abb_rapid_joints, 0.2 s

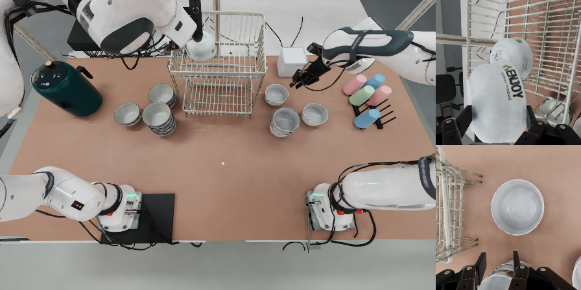R joints -8 4 15 -126 31 133 -16, 546 -375 216, 6 40 -92, 6 -92 -39, 39. L joints -27 -11 -18 -107 31 125 31, 508 154 544, 67 1 -75, -75 -3 -67, 73. Camera -55 18 936, 36 1 -93, -1 -100 -2
T_ROB_R: MoveAbsJ [-8.1,4.1,15.1,-126.3,31.3,132.7,-16.0], vmax, fine, tool0;
T_ROB_R: g_MoveTo 39.2;
T_ROB_L: MoveAbsJ [-27.1,-10.9,-18.1,-107.2,31.2,124.5,31.2], vmax, fine, tool0;
T_ROB_L: g_MoveTo 73.5;

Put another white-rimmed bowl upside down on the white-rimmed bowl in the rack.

T_ROB_R: MoveAbsJ [-7.6,12.8,14.6,-118.8,22.8,132.8,-10.2], vmax, fine, tool0;
T_ROB_R: g_MoveTo 39.7;
T_ROB_L: MoveAbsJ [-26.1,-7.8,-17.6,-108.9,36.7,134.6,31.1], vmax, fine, tool0;
T_ROB_L: g_MoveTo 33.6;
